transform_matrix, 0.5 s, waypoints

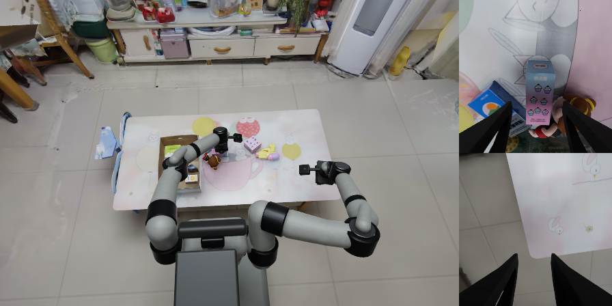R 269 -460 198, 1 0 -100, 99 -17 1, 35. L 522 -26 76, 1 0 -100, -100 -5 -1, 53. Camera -135 -43 1296, 46 -2 -89, -5 -100 -1
right matrix: 0.168 0.986 0.005 0.269 0.986 -0.168 -0.002 -0.460 -0.001 0.006 -1.000 0.198; gripper: 0.035
left matrix: 0.045 -0.999 0.006 0.522 -0.999 -0.045 -0.001 -0.026 0.001 -0.006 -1.000 0.076; gripper: 0.053

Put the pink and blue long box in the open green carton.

right matrix: 0.167 0.986 0.006 0.269 0.986 -0.167 -0.002 -0.460 -0.001 0.006 -1.000 0.198
left matrix: 0.046 -0.999 0.005 0.519 -0.999 -0.046 -0.007 -0.026 0.007 -0.005 -1.000 0.046; gripper: 0.054
